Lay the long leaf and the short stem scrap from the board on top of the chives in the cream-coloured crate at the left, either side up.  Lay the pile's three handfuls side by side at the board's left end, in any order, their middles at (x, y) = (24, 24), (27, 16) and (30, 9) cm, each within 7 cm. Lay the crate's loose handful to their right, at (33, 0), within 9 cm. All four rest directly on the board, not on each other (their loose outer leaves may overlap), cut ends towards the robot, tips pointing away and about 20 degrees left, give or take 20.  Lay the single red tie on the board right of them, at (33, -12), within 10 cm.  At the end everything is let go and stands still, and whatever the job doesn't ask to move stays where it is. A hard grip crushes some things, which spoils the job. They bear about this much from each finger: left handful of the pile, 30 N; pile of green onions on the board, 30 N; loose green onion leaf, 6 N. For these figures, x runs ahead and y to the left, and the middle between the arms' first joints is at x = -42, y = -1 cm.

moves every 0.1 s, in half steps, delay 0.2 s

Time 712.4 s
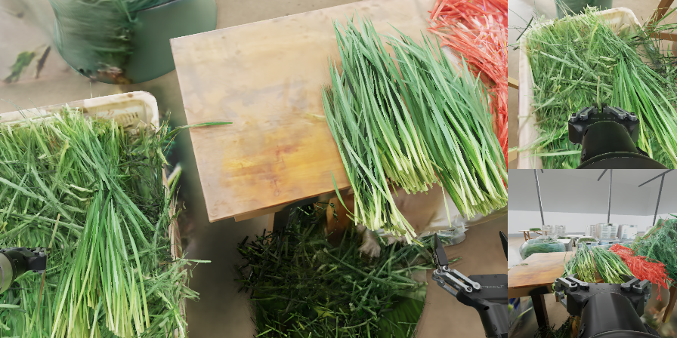C565 R586676312496523597600500505104e588659147 L397727312502590543600500496008e384591220

L498512506
L502504506
L502498506
L502498506
L502496506
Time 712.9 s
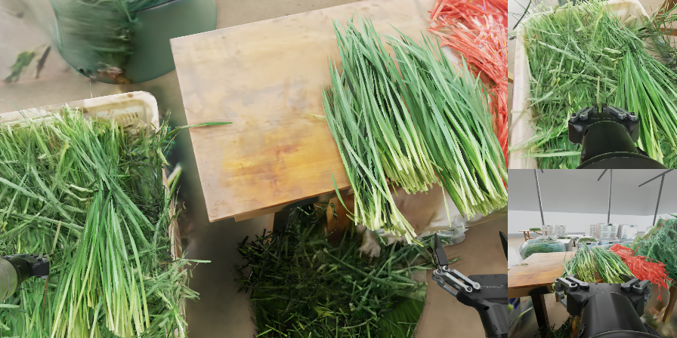C565 R586676312496523597600500505104e588659147 L396733311501590543600500497008e384593224

L502496506
L502496506
L502496506
L500498504
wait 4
L500500502500500500521
L500500502500500500521
L500500502500500500516
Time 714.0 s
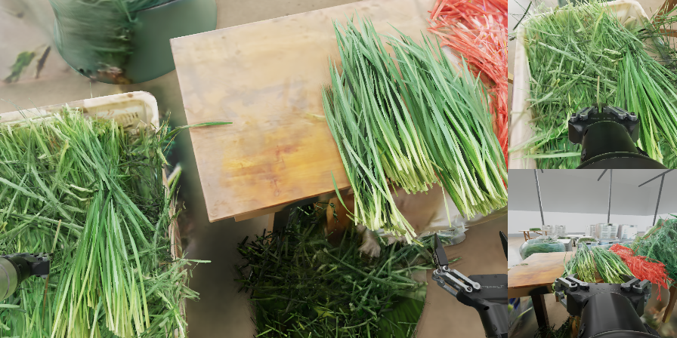C565 R586676312496523597600500505104e588659147 L396732312501590543600500497010e384593224

L500500500500500500505
hold
hold
L508486501500500500518
L514472503500500500518
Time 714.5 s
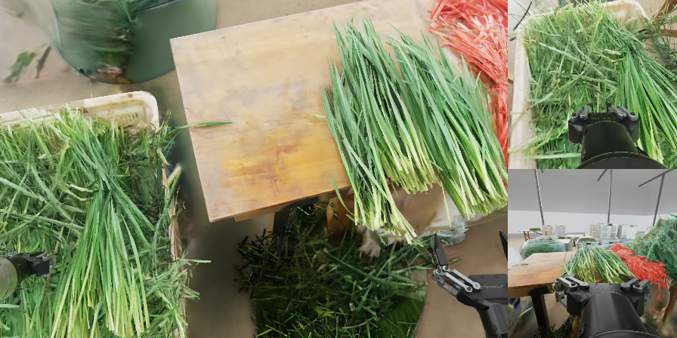C565 R586676312496523597600500505104e588659147 L396732312501590543600500497028e384593223

L531434508500498500514
L545408511
L563384519
L567378519504500498500
L567372519
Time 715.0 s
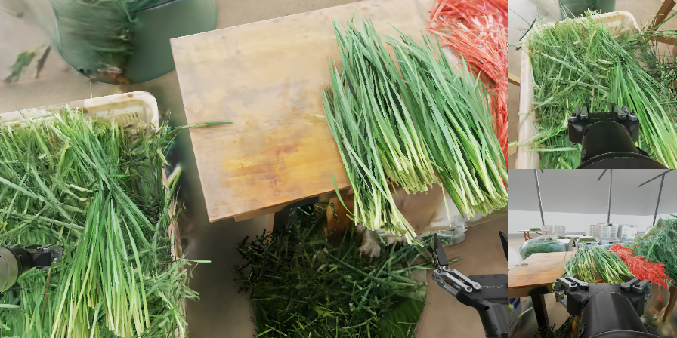C565 R586676312496523597600500505104e588659147 L402719313500591542600500499046e384589217

L569372517
L579380522504500500500e501486486
L588390524e499492508
L611424522502500500500
L626448527
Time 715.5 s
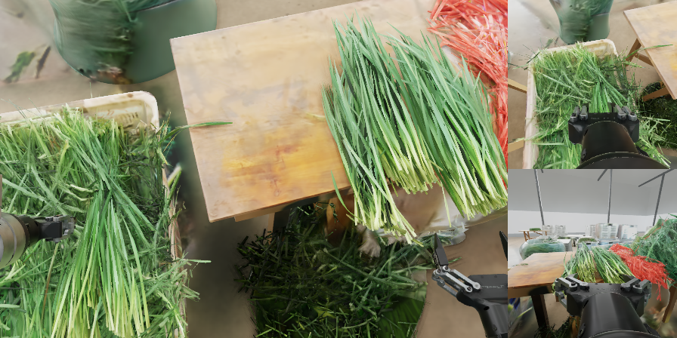C565 R586676312496523597600500505104e588659147 L418689317499590544600500501046e384587210

L640474530504502500500
L638488532
L640500526502500498500
L638500530
L636500530502498500500
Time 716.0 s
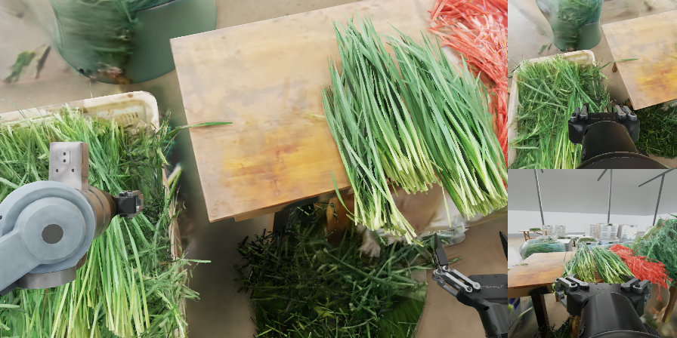C565 R586676312496523597600500505104e588659147 L449680324498589545600501503046e386596230

L634502532e569578631
L634502530502498500500e583572624
L634506528
L632504530502498498500
L630504532
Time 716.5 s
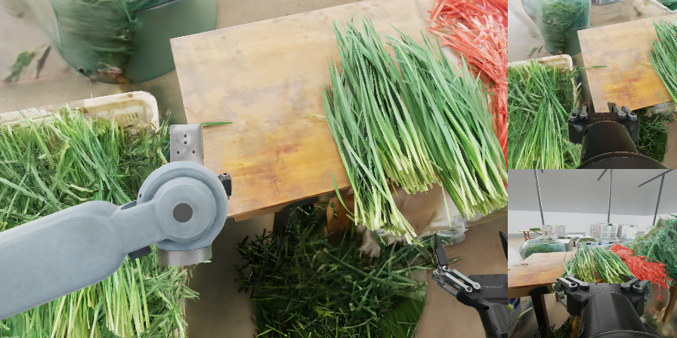C565 R586676312496523597600500505104e588659147 L483680332497588547600501506046e402612263

L628506531502496500500e614458611
L624504535e623442603
L621500539504498504500
L622502537504496504500
L622506531e632476554
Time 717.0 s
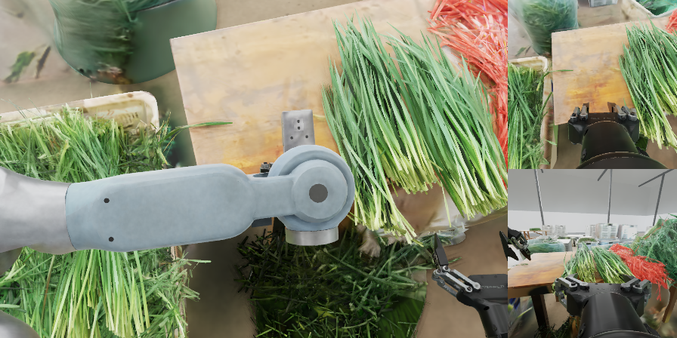C565 R586676312496523597600500505104e588659147 L517681339497588548600499508046e430611289

L618504533502496502500e629474539
L594502533
L574502525502496502500
L549504520
L537504513e550464508
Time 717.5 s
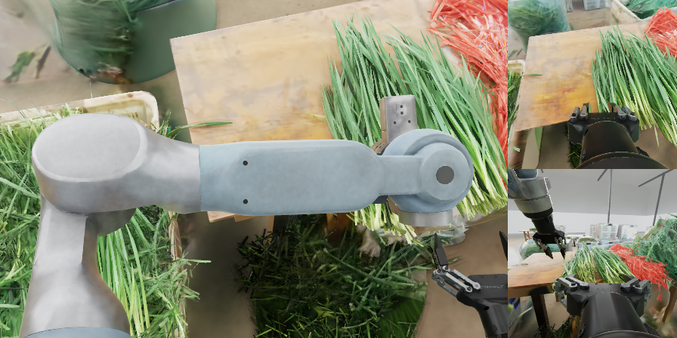C565 R586676312496523597600500505104e588659147 L546681346495587549600500510046e460607300

L513504509e524462506
L499496510
L494502504
L496502500
hold
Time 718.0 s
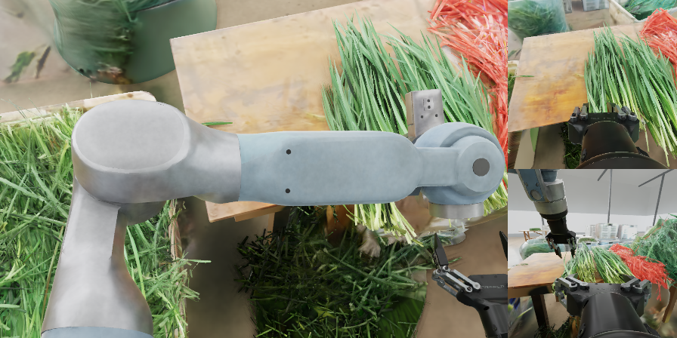C565 R586676312496523597600500505104e588659147 L553682348495587549599500510046e468603301

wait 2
L497514508
L495526514500498500500
L492556525e508504501
L491576535500498500500e512514499
L487574537
L490566531500496500500
